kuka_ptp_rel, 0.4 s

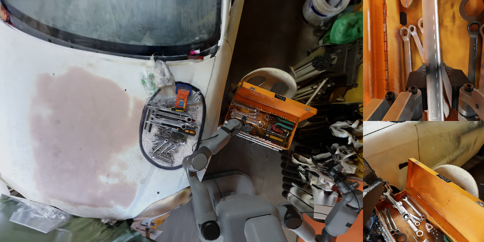R joints -124 55 121 119 66 -33 -56, 300 -457 132, 90 35 -26, 36 -93 -1, 100. L joints 151 85 -92 -69 -39 9 34, 535 -190 -232, 13 -49 -86, -80 46 -38, 16. Camera 514 274 1492, 5 -1 -100, -16 -99 0

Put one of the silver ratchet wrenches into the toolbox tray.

L: PTP_REL {A1 5.97, A2 2.54, A3 1.88, A4 6.14, A5 2.44, A6 -3.09, A7 -2.32}
L: GRIP(0.0)
